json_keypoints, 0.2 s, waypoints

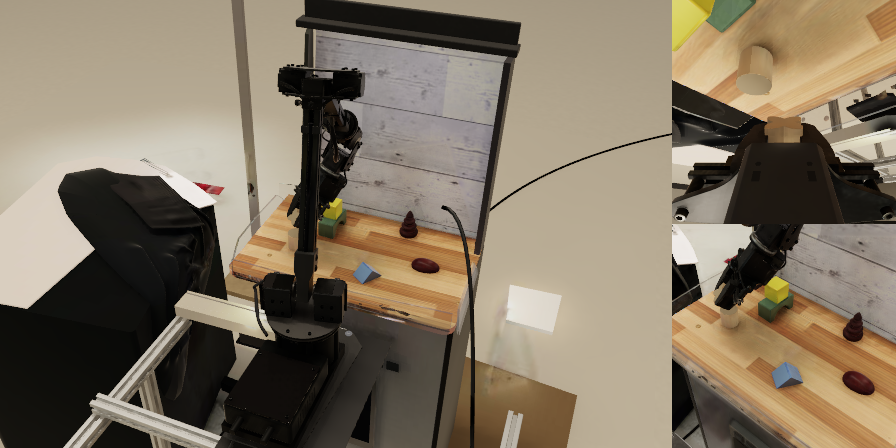R 250 122 79, -42 39 -82, -68 -73 0, 24. Camera -589 -269 723, 76 29 -58, 36 -93 0
{"arm": {"points": [300.6, 75.1, 177.0, 265.5, 138.1, 78.5, 235.3, 105.8, 78.6]}}

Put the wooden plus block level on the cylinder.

{"arm": {"points": [300.6, 41.3, 160.6, 275.5, 129.3, 81.2, 245.9, 114.3, 80.9]}}
